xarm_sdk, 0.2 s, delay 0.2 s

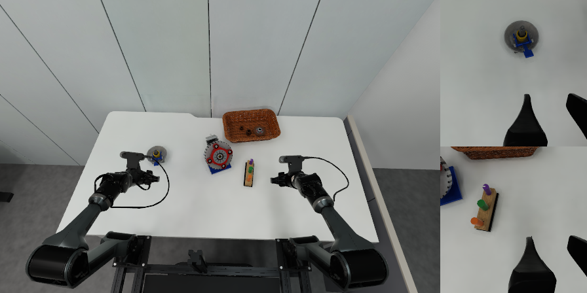R 263 -290 175, 51 3 -86, 7 -100 1, 47. L 259 286 174, 50 -4 -87, -9 -100 0, 50. Camera -117 -13 1014, 52 -1 -85, 2 -100 2
right.set_servo_cartesian([262.6, -290.4, 174.6, 179.2, -30.6, 4.6])
right.set_gripper_position(400)
left.set_servo_cartesian([258.6, 285.6, 173.6, -179.8, -30.0, -5.2])
left.set_gripper_position(422)

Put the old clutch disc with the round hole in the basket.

right.set_servo_cartesian([258.5, -289.8, 173.6, 179.7, -29.7, 4.5])
right.set_gripper_position(411)
left.set_servo_cartesian([258.5, 285.6, 173.6, -179.8, -30.0, -5.2])
